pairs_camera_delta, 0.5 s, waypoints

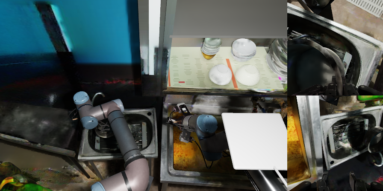R 150 148 1137, -37 10 93, -89 -33 -32, 44. L -301 193 1325, 6 59 81, -91 36 -19, 11. Camera 1340, -2 -60 -80

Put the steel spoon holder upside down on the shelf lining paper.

R: position x=-79 y=+32 z=+69 rotation rx=-14.9 ry=-6.1 rz=+4.9 grip=+1 | L: position x=+179 y=-21 z=-20 rotation rx=+4.0 ry=+22.8 rz=+35.9 grip=-11
